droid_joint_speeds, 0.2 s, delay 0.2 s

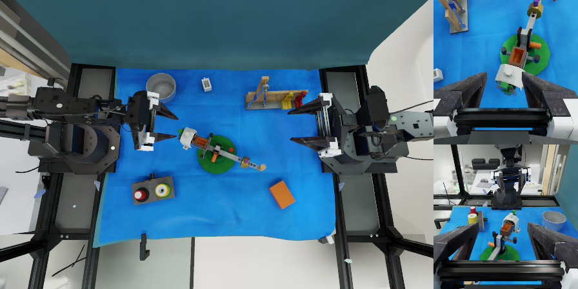R joints 1 -53 68 1 -15 -1, -5 -178 293, -1 100 -2, 100 1 0, 63. L joints 5 -32 51 -11 18 21, 18 134 207, 1 -81 -59, -99 7 -12, 46. Camera -167 21 772, 23 -2 -97, 0 -100 2

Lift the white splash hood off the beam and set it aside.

[0.00, 0.00, 0.00, 0.00, 0.00, 0.00, 0.01, 0.07, 0.27, -0.24, -0.10, 0.37, 0.29, 0.40]
